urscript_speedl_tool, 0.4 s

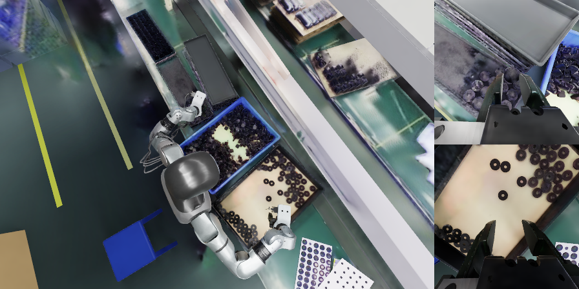R 259 894 -83, 7 92 39, 98 1 -18, 45. L -73 897 461, 35 70 63, 88 -2 -47, 27. Camera 984, 0 96 27, 100 0 0

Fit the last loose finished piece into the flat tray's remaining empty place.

speedl(in_tool([0.000, 0.000, 0.000, 0.00, 0.00, 0.00]), a=5) # right
rq_move(112) # right
speedl(in_tool([-0.005, -0.059, 0.113, 0.25, -0.31, -0.27]), a=5) # left
rq_move(219) # left
